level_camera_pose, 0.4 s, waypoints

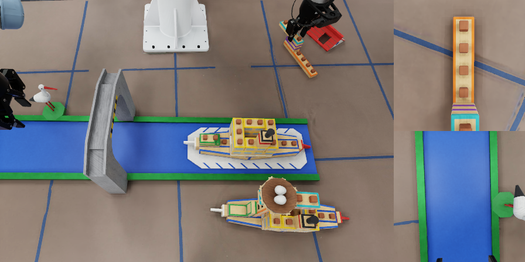R -410 575 305, 1 100 1, 0 -1 100, 57. L 425 725 757, 1 100 1, -91 1 -42, 57. Camera 791, 4 91 42, 100 -5 0
R397644326501600501500499600057 L606681439501600501409501458057

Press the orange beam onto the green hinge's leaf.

R397644326502600501500499600057 L611667433501600500400501494058
